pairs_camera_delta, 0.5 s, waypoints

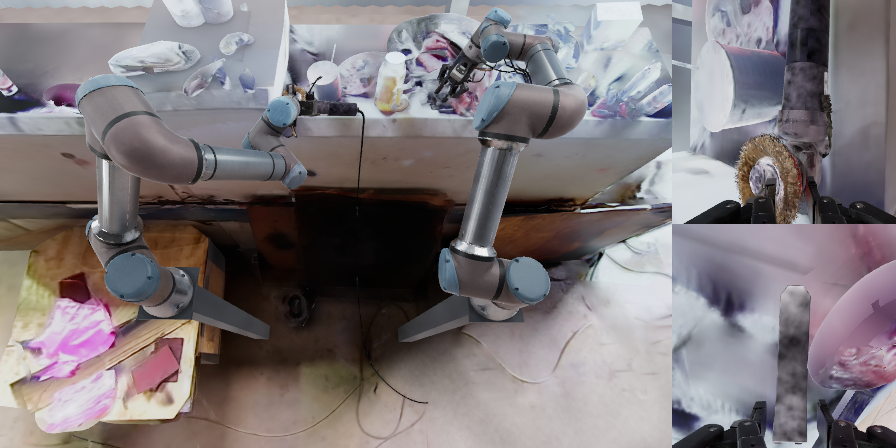R 405 -494 1344, -38 52 76, 46 82 -34, 43. L -148 -422 1233, 0 -39 92, 0 92 39, 26. Camera 1087, 0 -37 -93

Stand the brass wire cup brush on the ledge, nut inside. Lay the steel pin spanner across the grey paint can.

R: position x=-4 y=+3 z=+2 rotation rx=+0.2 ry=+0.0 rz=+0.0 grip=-40 | L: position x=+0 y=-2 z=+5 rotation rx=+0.4 ry=+0.0 rz=+0.5 grip=-26
